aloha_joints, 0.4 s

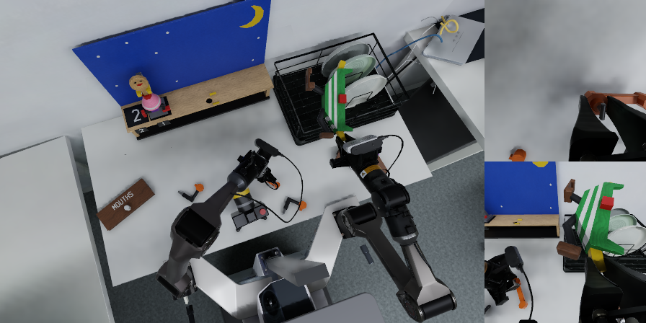R joints 0 29 -32 -1 35 1, 218 -292 267, 88 0 -48, 1 -100 1, 16. L joints -55 117 -84 1 52 -4, 252 -59 55, 11 -14 -98, -80 -60 0, 32. Camera 23 72 1080, 26 -8 -96, -32 -95 0
[-0.964, 2.039, -1.472, 0.026, 0.905, -0.065, 0.31, 0.007, 0.503, -0.553, -0.017, 0.606, 0.015, 0.16]

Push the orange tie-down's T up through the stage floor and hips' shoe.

[-0.816, 2.019, -1.512, 0.016, 0.989, 0.029, 0.00, 0.007, 0.503, -0.553, -0.017, 0.606, 0.015, 0.00]
